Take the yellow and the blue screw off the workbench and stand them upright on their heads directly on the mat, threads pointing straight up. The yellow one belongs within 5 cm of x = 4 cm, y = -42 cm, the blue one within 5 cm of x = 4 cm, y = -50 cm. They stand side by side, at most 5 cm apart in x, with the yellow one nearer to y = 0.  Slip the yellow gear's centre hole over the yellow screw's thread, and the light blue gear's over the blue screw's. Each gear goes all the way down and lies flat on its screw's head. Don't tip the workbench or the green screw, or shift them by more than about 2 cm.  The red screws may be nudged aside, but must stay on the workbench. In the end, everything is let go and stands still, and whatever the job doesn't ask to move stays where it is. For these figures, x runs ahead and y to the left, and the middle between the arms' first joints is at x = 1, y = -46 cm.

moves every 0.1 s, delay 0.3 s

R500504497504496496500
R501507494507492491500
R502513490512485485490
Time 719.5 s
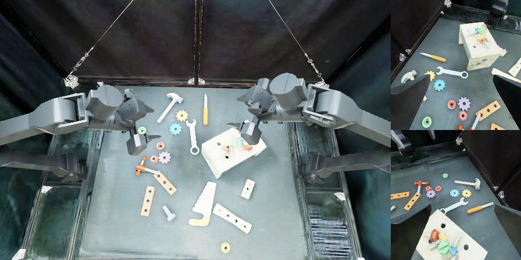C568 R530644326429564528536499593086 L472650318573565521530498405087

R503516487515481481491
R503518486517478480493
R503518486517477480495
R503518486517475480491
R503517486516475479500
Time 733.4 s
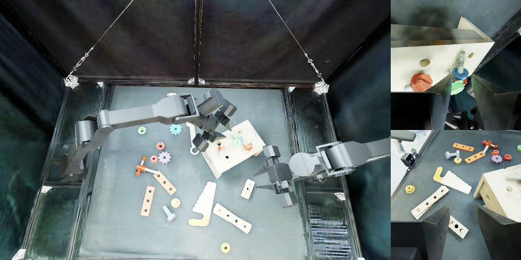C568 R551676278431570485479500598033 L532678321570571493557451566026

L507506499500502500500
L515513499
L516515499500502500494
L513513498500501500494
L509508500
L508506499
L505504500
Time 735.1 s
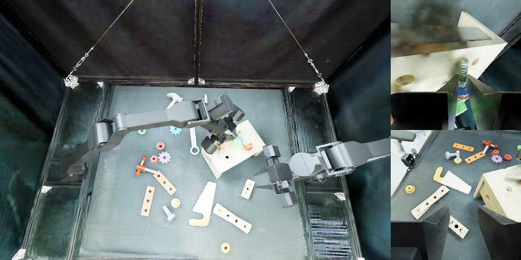C568 R551676279431570485479500598033 L540686320570571491559451564008

L501499504
L501498507
L502496509
L501497509
L501492506
L501488503500500498500
L501483501500500496500
L500481500501500496500
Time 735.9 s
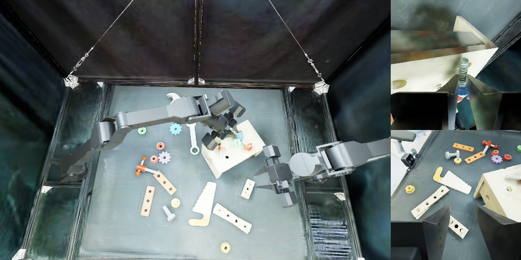C568 R551676279431570485479500598033 L540684324569571492558451565008

L495475496508504495500
L491470493515508494500
L485470489523513494500
L482473487528515495500
L478480483531516496500
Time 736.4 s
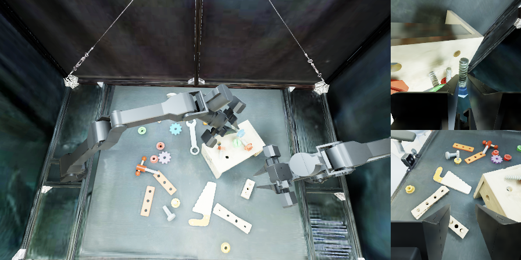C568 R551676279431570485479500598033 L539675323573568493557444560008

L477485483531516496500
L474495481531517497500
L472501480531517497500
L469512478531517498500
L468518476531517497500
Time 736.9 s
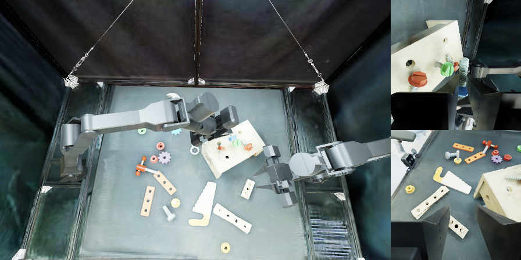C568 R551676279431570485479500598033 L530664315578563504562422508008

L470527477531516498500
L473531480531515498500
L479536485532514499500
L483538487532514499500
L487541491533513499500
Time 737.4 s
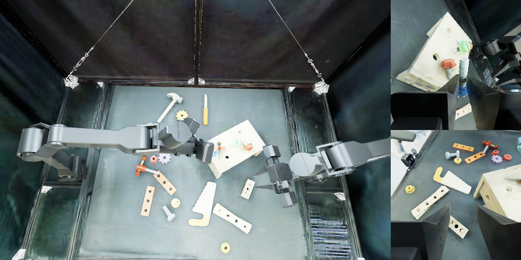C568 R551676279431570485479500598033 L515672304582556512554432449008

L490544493533512500500
L494545496532510500500
L496546498531509501500
L498540499522506501500
L500532500514503500500
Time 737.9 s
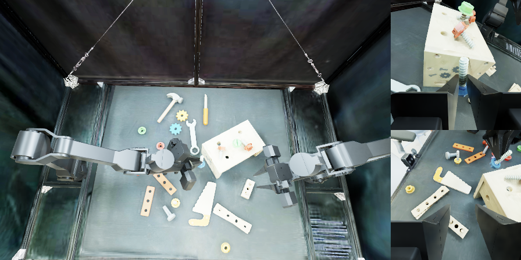C568 R551676279431570485479500598033 L507692298586547521536473411008

L502521501505501500500
L501515501
L501506500
hold
hold
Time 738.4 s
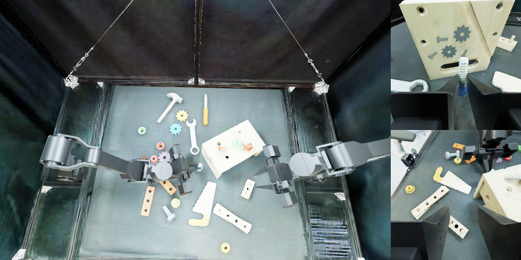C568 R551676279431570485479500598033 L507709298587542527529501404008

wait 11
L499501500501503496500
L499501501502506493500
L498502500502506493500
L498501499502504495500
L498502500
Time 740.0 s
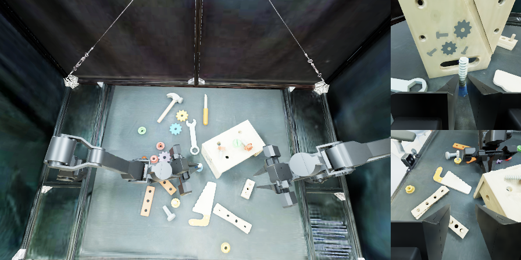C568 R551676279431570485479500598033 L507710298589539525527500404008

hold
hold
hold
hold
hold
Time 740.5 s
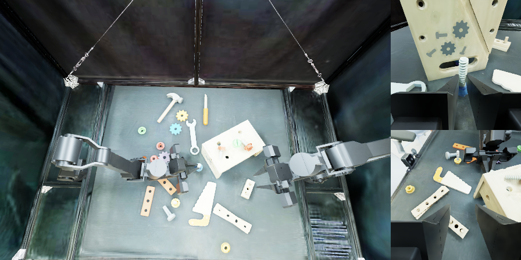C568 R551676279431570485479500598033 L506710298592533521522500402008

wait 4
L500501499
L500504499
L500503500
L500504499
L501504500
L501504500
L500504500
L501504500
L501504500
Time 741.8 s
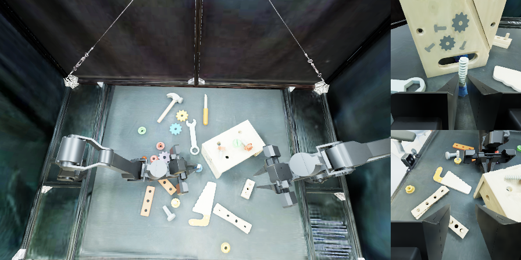C568 R551676279431570485479500598033 L506712298592533521522501402008

L501504500
L500505500
L500500500
L500500500
hold
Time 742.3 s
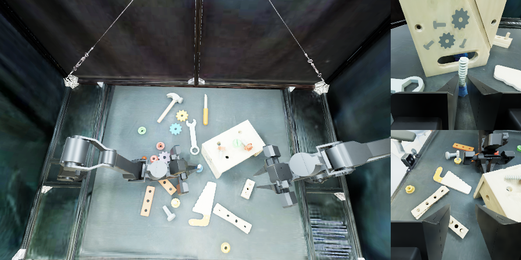C568 R551676279431570485479500598033 L507713298593532521522500402008

hold
L500500500500500500522
L500500499500500500522
L500500500500500500513
hold
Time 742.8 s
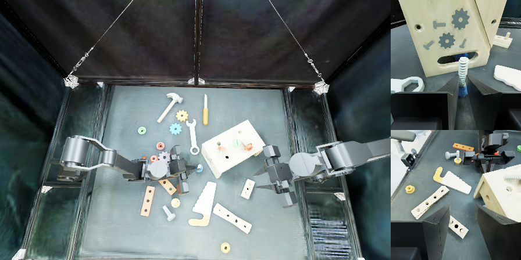C568 R551676279431570485479500598033 L507713298592532521522500402013

hold
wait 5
L492493499
L483485498
L477483505500498503509
L476484513499496505509
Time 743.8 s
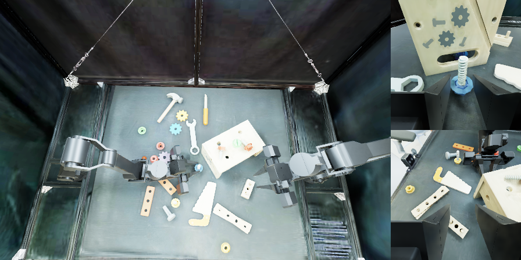C568 R551676279431570485479500598033 L506713298592533521522500402029

L478493532498492510511
L479500545497489514506
L480502552495487516513
L481501551494486515508
L481501552493486514513
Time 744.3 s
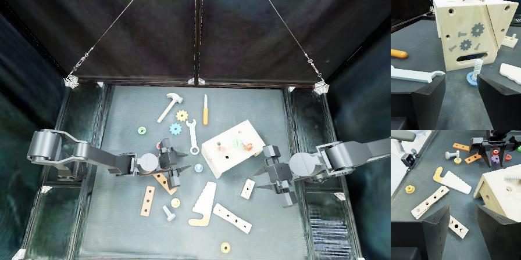C568 R551676279431570485479500598033 L496707306587542527529502404044

L481501552493486514507
L483501545493487512510
L486500537493489510500
L490500526495492507506
L494500518497495505500
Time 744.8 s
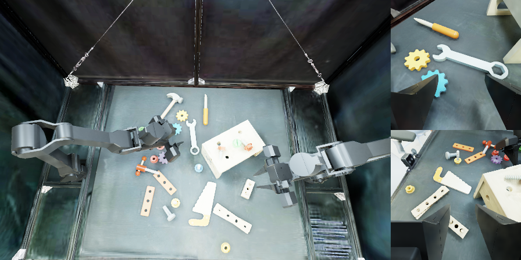C568 R551676279431570485479500598033 L485708331565565539551501414064

L497501508498497502500
L499500503
hold
hold
hold
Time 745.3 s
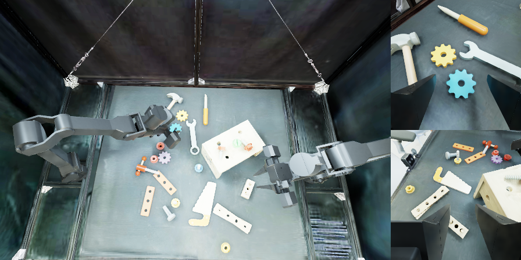C568 R551676279431570485479500598033 L481708342554574541560501420070

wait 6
L502509500
L503518500
L502520500
L501516501
L501512500500501500495
L500510500500500500495
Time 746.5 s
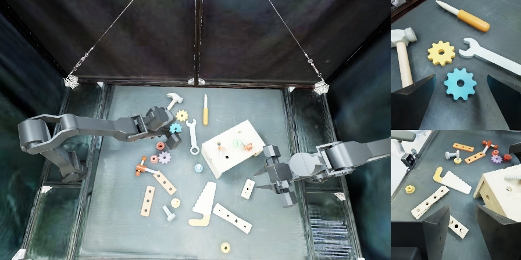C568 R551676279431570485479500598033 L482712342554574541560501420070

L499507500
L499505500
L500504500
L500503500
L499503500500500501484
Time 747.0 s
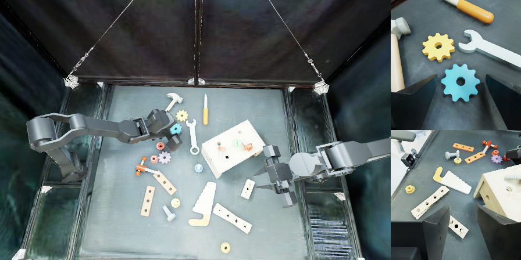C568 R551676279431570485479500598033 L482717342554573541560500420065

L499501500500500500484
L500501500500500500495
hold
hold
hold
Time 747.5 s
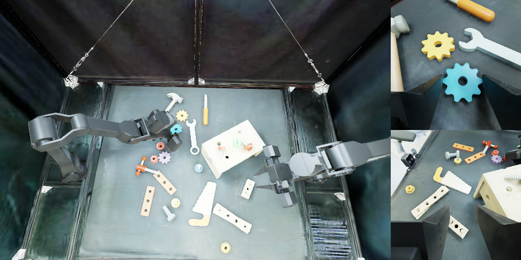C568 R551676279431570485479500598033 L482718342554573541560500420052

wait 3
L501488497
L502477494500501500500
L510472479500505500500
L518474465500507500500
L524478454500508500500
L526480451500508500500
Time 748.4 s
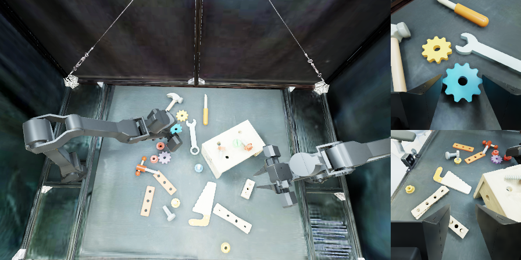C568 R551676279431570485479500598033 L483713339554574540559501419052

L526482450500508499500
L526483450500508499500
L526485451500507499500
L525487452500507500500
L520494463500505500500
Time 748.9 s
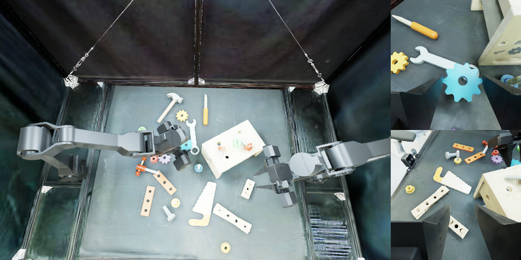C568 R551676279431570485479500598033 L496703316560574532546501411052

L517499473500503499500
L510505488
L506507496
L502505501
L501502501
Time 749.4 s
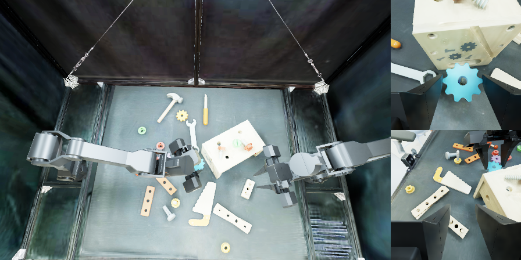C568 R551676279431570485479500598033 L506700298562574526538501408052

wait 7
L501501500
L501503503
L500502502
L500503501
L500504500
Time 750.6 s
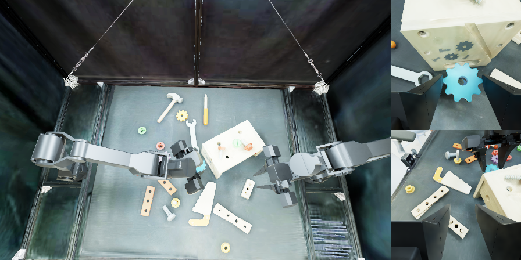C568 R551676279431570485479500598033 L507702298563573526539500408052

L500505500
L499504499
L499504500
L500505500
L500505500
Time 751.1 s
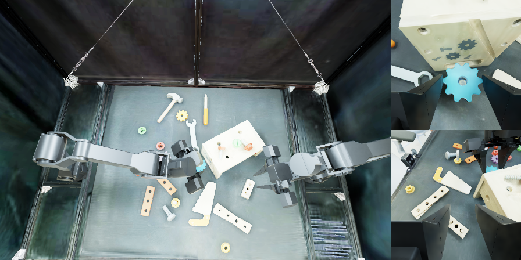C568 R551676279431570485479500598033 L507704298563573527539500408052

L500504499
L500502500
hold
hold
hold
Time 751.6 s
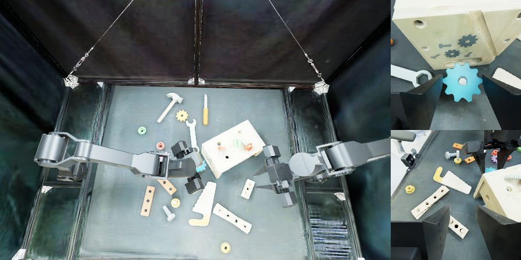C568 R551676279431570485479500598033 L507705298563573527539500408052

L500508500
L500516500
L500518500
L500515500
L500511500
L500509500
L500505500
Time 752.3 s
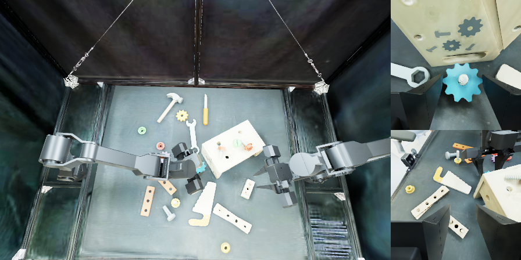C568 R551676279431570485479500598033 L507711298563573527539500408052

L499505500
L500504500
L500503500
L500503500500501501515
L500501501500500501515
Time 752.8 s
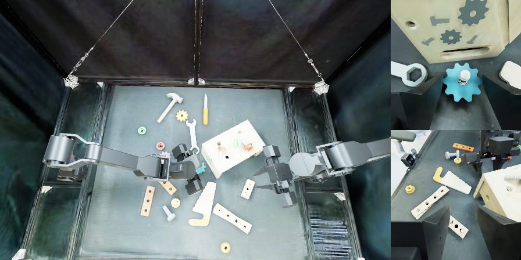C568 R551676279431570485479500598033 L507714298563573527539500408052

L500500500500500500508
hold
hold
hold
hold
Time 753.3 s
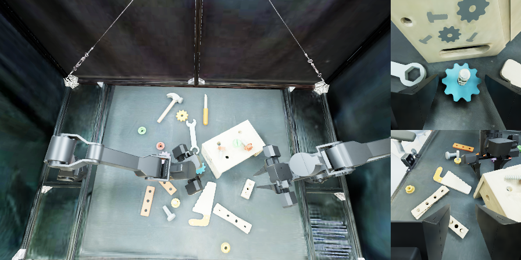C568 R551676279431570485479500598033 L507715298562574526538501407065

L499488499500501501500
L498476498
L487473485500508503494
L476476472500515505494
L467481462500521508491
L464485459500524509495
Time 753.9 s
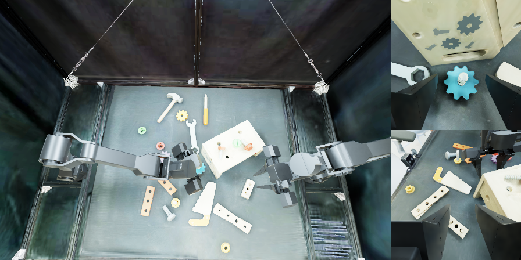C568 R551676279431570485479500598033 L506709297562574525537501407063

L462491457500525508488
L461495457500525508495
L467498462500522507491
L472500468499520505500
L479502478499514504494
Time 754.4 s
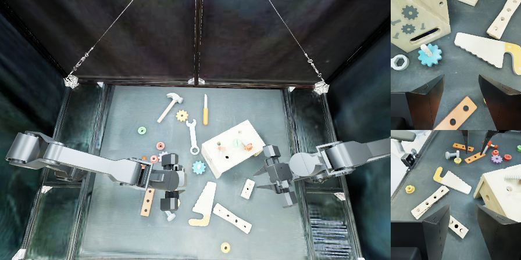C568 R551676279431570485479500598033 L490701277557582502499503400042

L485501484500510502500
L493501492500505501500
L498501498
hold
hold
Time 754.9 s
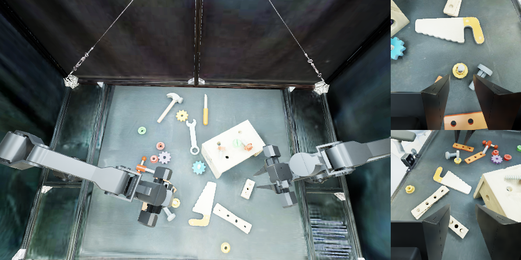C568 R551676279431570485479500598033 L479700264549586487473501404033

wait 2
L505508498
L510517498
L510519497500500500493
L508516498500500501493
L506511498
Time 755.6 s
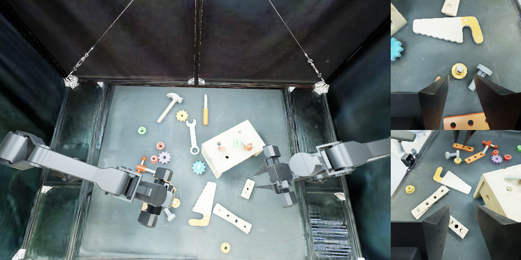C568 R551676279431570485479500598033 L481702264549586487472501404035

L505509498
L504506499500500500495
L503504499
L502503499
L502503500
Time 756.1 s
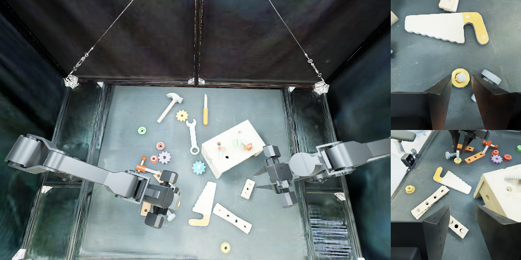C568 R551676279431570485479500598033 L484709263549586487472501404026

L501501500500499500485
L500501500500499500485
hold
hold
hold
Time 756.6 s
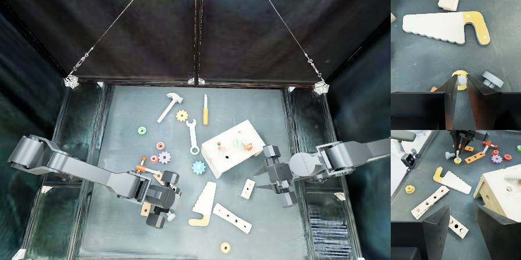C568 R551676279431570485479500598033 L485710263549586487472501404010

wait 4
L501490503500501500500
L500480507
L502475523500503500500
L504476535501505501500
L505484547501503501500
L504491550
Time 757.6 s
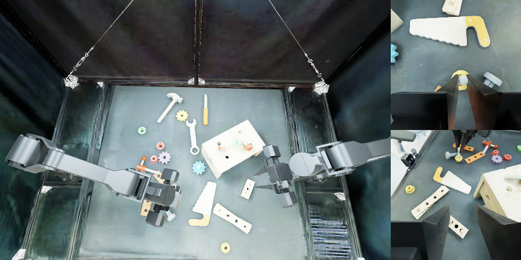C568 R551676279431570485479500598033 L485705265549586486472501404009

L503501551500499499500
L503505549500498499500
L503512535
L502517521
L501516508
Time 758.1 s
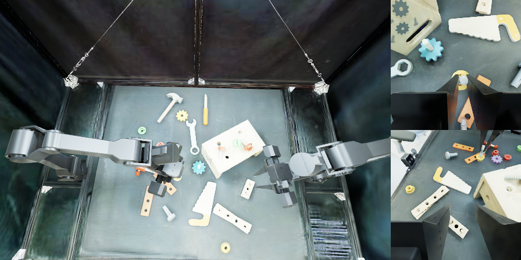C568 R551676279431570485479500598033 L486701289548587486470501405009

L500513503
L500506500
L500502500
hold
hold
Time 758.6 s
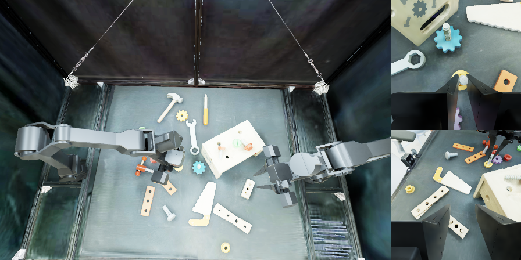C568 R551676279431570485479500598033 L487707297548587486471501404009

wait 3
L500502500
L501504501
L501505500
L500504500
L500504500
L500504500
L500505500
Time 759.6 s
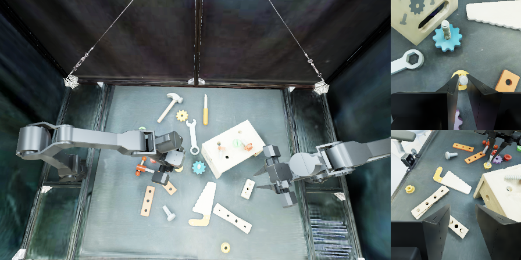C568 R551676279431570485479500598033 L487709297548587486471501404009

L500505500
L500500500
L500500500
hold
hold
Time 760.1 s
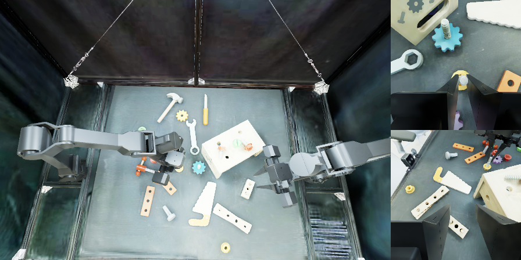C568 R551676279431570485479500598033 L487710297549586486471501404009

L500500501500500500522
L500500501500500500522
L500500500500500500512
hold
hold
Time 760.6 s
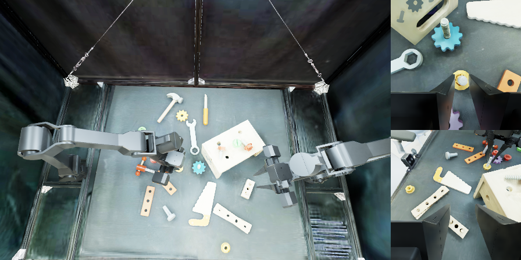C568 R551676279431570485479500598033 L487710297548587486471501404026

hold
L496488501
L492478502
L492472510502501502511
L494471518504501505511
L500482534505499508513
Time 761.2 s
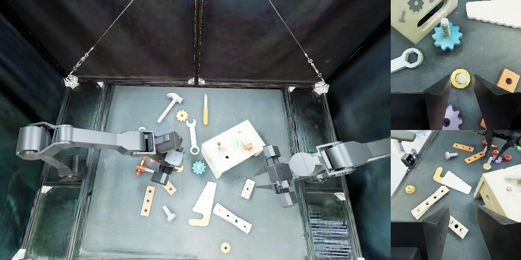C568 R551676279431570485479500598033 L486708297548587486471501404029

L504494548505497510508
L506504556505496509510
L505508555503495508500
L505511555502494508508
L505511555502494508506
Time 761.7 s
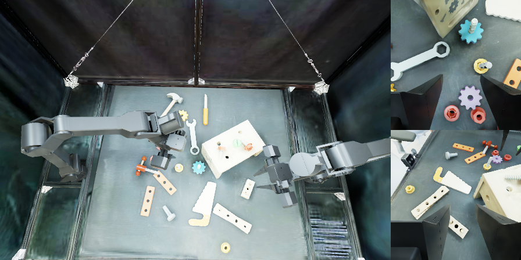C568 R551676279431570485479500598033 L485700313538592492472503404051

L505511555501495507509
L505510555501496507505
L505509547500497506507
L504507539500498505500
L503505527500499503500
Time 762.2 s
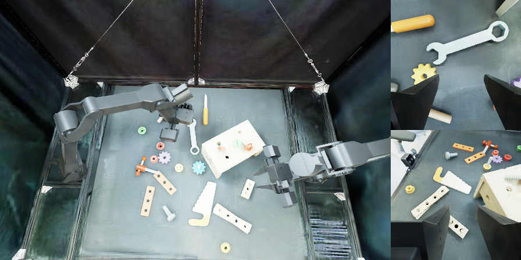C568 R551676279431570485479500598033 L487705341525597498481503402064

L502503519500499502500
L502502509
L501501503
hold
hold
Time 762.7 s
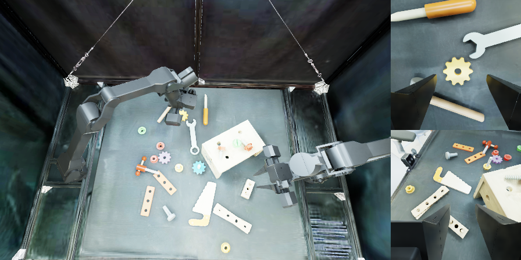C568 R551676279431570485479500598033 L487709356518598498484501401068

hold
L500509501
L501518501
L501519501
L500517501
L500511500
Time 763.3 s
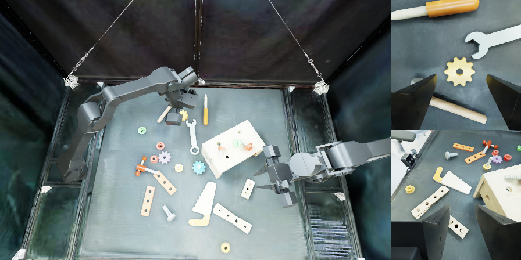C568 R551676279431570485479500598033 L488711357518598498484501401068

L500509500
L500506500500501500496
L500505500
L500503501
L500503500
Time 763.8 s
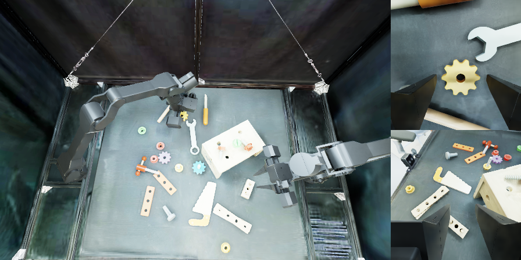C568 R551676279431570485479500598033 L488718357518598498483501401067

L500502500500500500484
L500501500500500500484
L501500500500500500495
hold
hold
